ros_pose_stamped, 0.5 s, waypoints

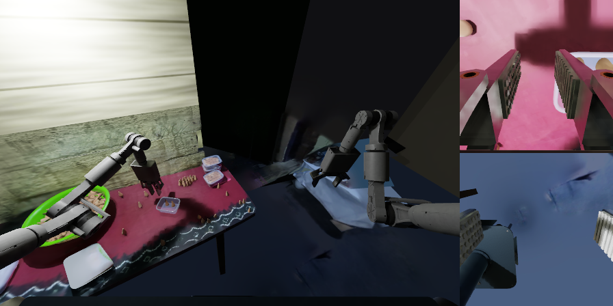R 513 -415 198, 3 -1 -100, 0 -100 1, 81. L 570 379 76, -1 0 -100, -10 -99 0, 28. Base. Camera 54 1 728, 79 0 -61, 0 -100 0
right_pose: {position: {x: 0.5130, y: -0.4148, z: 0.1975}, orientation: {x: 1.000, y: 0.002, z: 0.016, w: 0.003}}
right_gripper: {position: 0.0806}
left_pose: {position: {x: 0.5699, y: 0.3795, z: 0.0759}, orientation: {x: 0.999, y: -0.052, z: -0.003, w: 0.002}}
left_gripper: {position: 0.0281}
base: {forward: 0.0000, left: 0.0000, turn_left: 0.000}

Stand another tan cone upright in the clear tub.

right_pose: {position: {x: 0.5130, y: -0.4149, z: 0.1975}, orientation: {x: 1.000, y: 0.002, z: 0.016, w: 0.004}}
left_pose: {position: {x: 0.6022, y: 0.4639, z: 0.0661}, orientation: {x: 1.000, y: -0.031, z: -0.002, w: 0.002}}
left_gripper: {position: 0.0303}
base: {forward: 0.0000, left: 0.0000, turn_left: 0.001}
